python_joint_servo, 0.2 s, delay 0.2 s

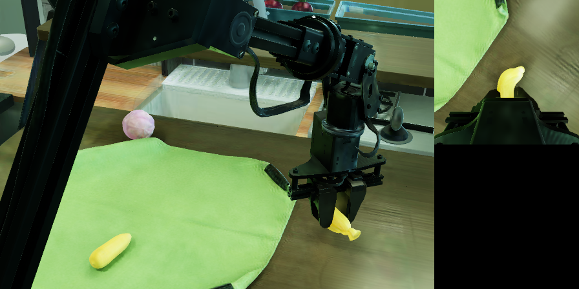R joints -19 31 -7 -1 66 -57, 372 -134 35, -2 1 -100, 61 -79 -1, 18. Camera -151 -199 404, 82 29 -49, 34 -94 0
arm.servo_j([-0.335, 0.545, -0.116, -0.014, 1.151, -0.994])
arm.gripper.move(0.018)

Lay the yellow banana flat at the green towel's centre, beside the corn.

arm.servo_j([-0.177, 0.428, -0.004, -0.007, 1.157, -0.845])
arm.gripper.move(0.000)
